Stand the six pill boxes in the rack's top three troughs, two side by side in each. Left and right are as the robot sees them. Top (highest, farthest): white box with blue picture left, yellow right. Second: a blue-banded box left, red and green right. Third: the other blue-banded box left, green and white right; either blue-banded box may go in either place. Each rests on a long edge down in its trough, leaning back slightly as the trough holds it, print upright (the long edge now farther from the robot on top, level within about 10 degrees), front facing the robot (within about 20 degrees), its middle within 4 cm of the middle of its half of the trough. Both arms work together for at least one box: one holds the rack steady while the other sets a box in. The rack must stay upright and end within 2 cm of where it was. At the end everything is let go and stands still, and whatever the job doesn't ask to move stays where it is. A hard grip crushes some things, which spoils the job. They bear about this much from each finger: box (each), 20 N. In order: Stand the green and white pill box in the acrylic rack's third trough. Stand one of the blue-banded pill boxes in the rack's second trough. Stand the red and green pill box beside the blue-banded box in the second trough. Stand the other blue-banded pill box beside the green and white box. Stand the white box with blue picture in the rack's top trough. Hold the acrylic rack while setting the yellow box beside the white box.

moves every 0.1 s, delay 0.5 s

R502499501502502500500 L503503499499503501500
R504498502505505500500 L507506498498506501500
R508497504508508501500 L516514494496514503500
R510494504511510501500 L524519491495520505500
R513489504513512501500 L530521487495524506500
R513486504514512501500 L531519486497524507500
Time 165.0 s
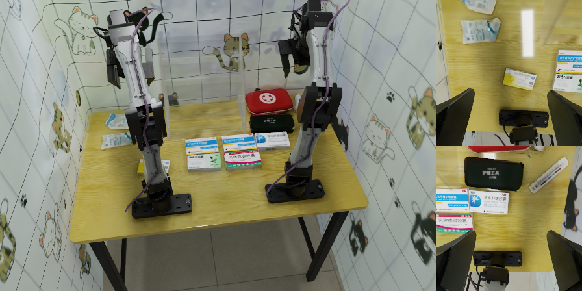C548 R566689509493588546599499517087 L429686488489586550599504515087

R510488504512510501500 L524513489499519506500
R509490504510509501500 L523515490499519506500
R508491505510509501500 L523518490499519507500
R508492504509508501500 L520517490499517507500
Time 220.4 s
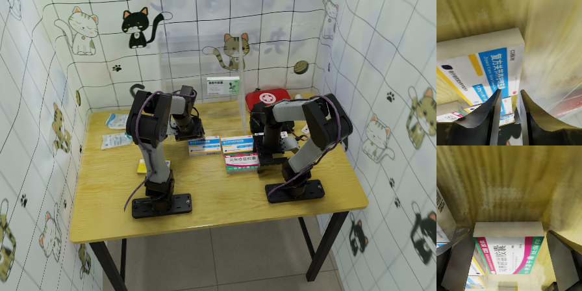C548 R536762469499600500512500401087 L483756494515595527491474596021

L501505502501499498504
L500505499
L500505497
L500505495
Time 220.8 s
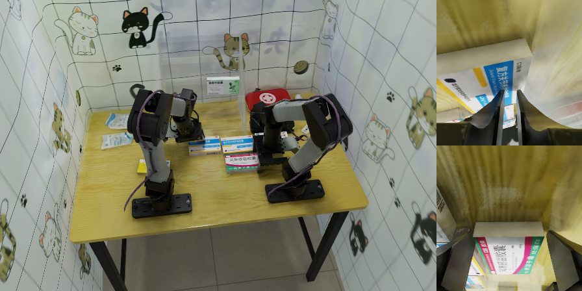C548 R536762469499600500512500401087 L483759494515595527490475596013

L499505492
L499504490
L498504488
L498504486
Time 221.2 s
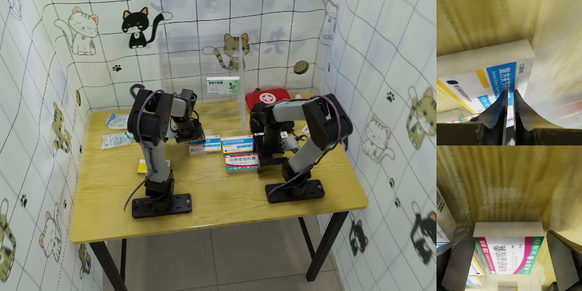C548 R536762469499600500512500401087 L483759494516595527490474596007

L498504484
L497504483
L498504483
L498505483
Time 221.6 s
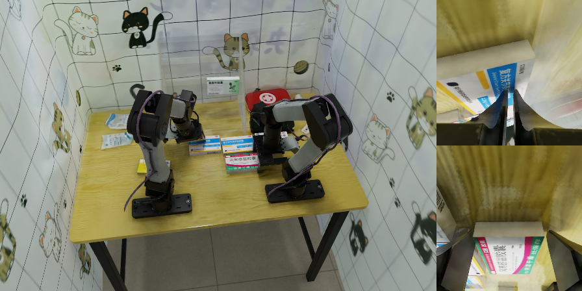C548 R536762469499600500512500401087 L483759494516594529490472595007

L498504483
L497504484
L498504484
L498504486
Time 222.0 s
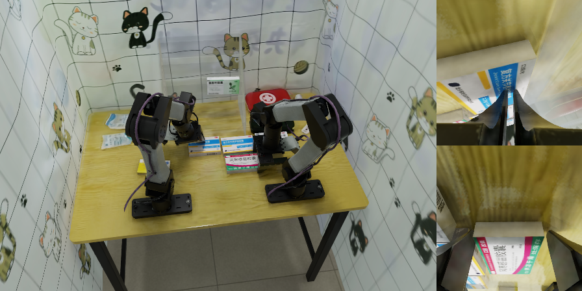C548 R536762469499600500512500401087 L483759492517594530490472595006

L498504487
L498504489
L499504489
L499504489
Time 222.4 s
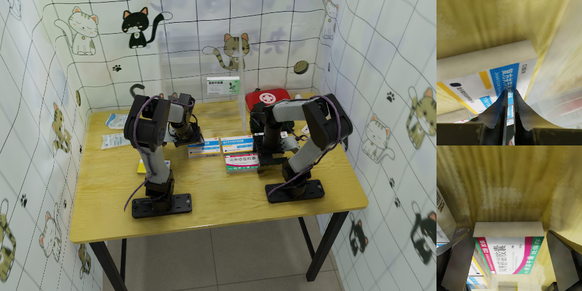C548 R536762469499600500512500401087 L483759490517594530489471595006

L498504489
L499504491
L499504493
L500504495
L499504495
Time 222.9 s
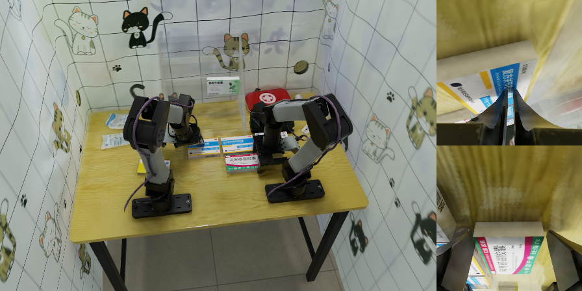C548 R536762469499600500512500401087 L482759489517594530489471595006

L499504495
L500504495
L500504496
L499503496
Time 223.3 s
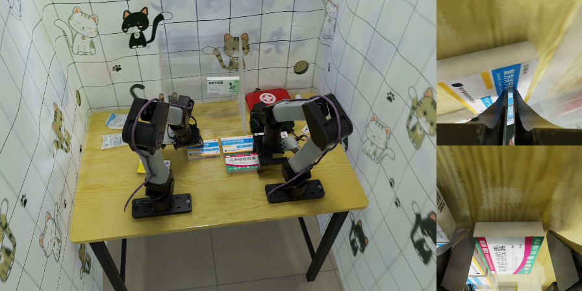C548 R536762469499600500512500401087 L482759488517594530488471595006

L499503495
L499503494
L499503492
L499503490
L499503489
L499504489
L499504489
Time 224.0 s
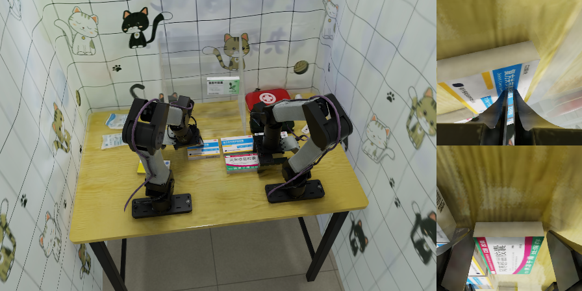C548 R536762469499600500512500401087 L482759488517594530487471595006

L499503489
L499503491
L499503492
L499502494
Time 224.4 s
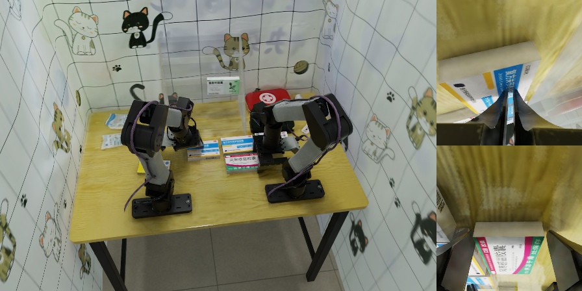C548 R536762469499600500512500401087 L482759486518594531487471595006

L499501494
L499492494
L499483494
L497475494497500502500
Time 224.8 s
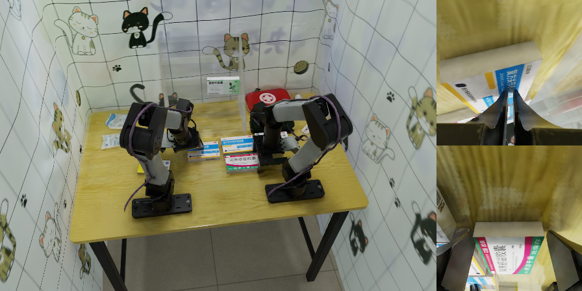C548 R536762469499600500512500401087 L482759485518593531487471595006

L497467500499500503500
L495468504500499504540
L492472506500498505540
L486480503499498507540
L483483503499497509540
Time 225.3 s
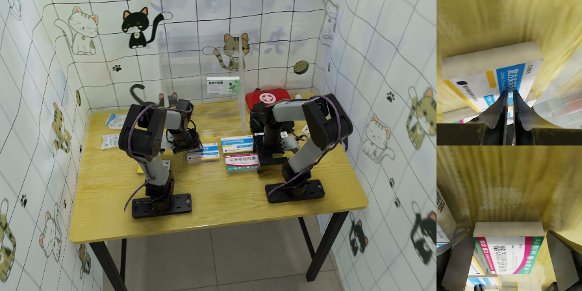C548 R536762469499600500512500401087 L481759481517595527488475596006

L486484507502498507536
L486484510504498507517
L486484512505498506500
L486483514505498506500
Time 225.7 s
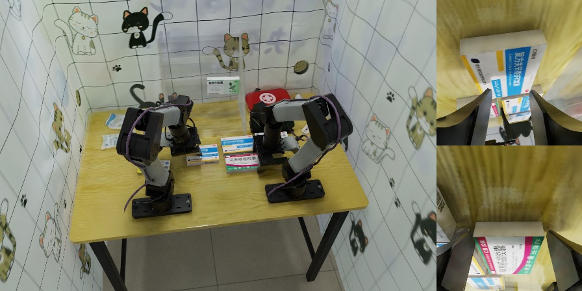C548 R536762469499600500512500401087 L480754477514597518488483598048

L488483515506499506500
L489484516506499506500
L489487515505500506500
L490487516505499506500
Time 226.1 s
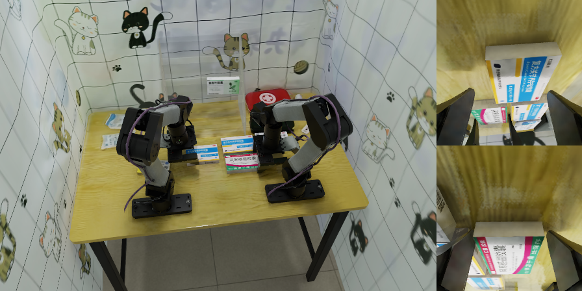C548 R536762469499600500512500401087 L477755472508599511488490599087

L491488517505499505500
L493489518506500504500
L494489519506500504500
L495489520507500503500
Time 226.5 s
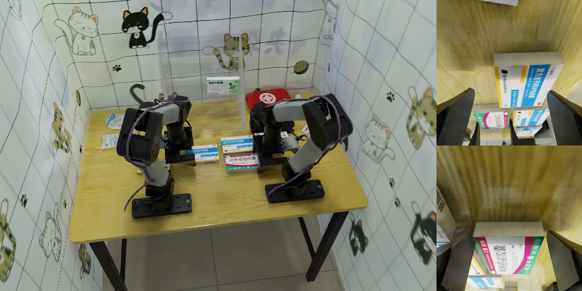C548 R536762469499600500512500401087 L474755470504600507486494599087

L496489520507500503500
L496489520507500503500
L496489520507500503500
L497490517506500502500
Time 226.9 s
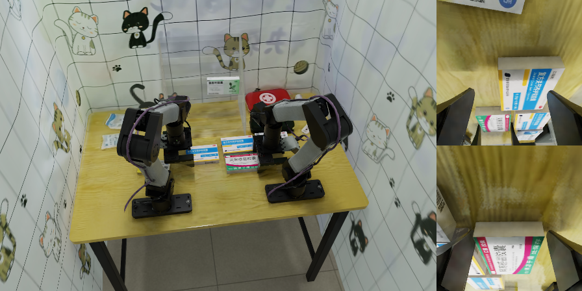C548 R536762469499600500512500401087 L473754469502600506486494599087

L498494511504500501500
L499498506
L500499504
L501499504
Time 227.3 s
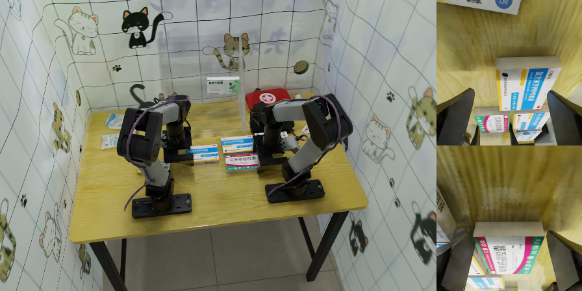C548 R536762469499600500512500401087 L472754471501600507486493599087

L501499504
L501499503
L501499503
L501499502
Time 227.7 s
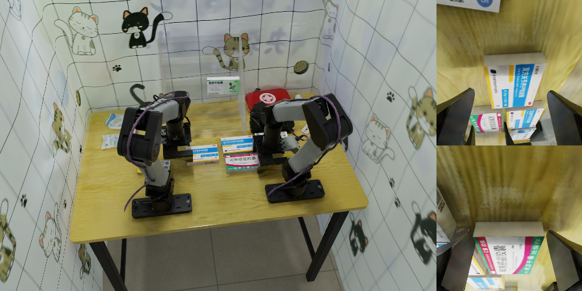C548 R536762469499600500512500401087 L471752473499599510486490599087

L501499502
hold
hold
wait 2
L500500501499500500500
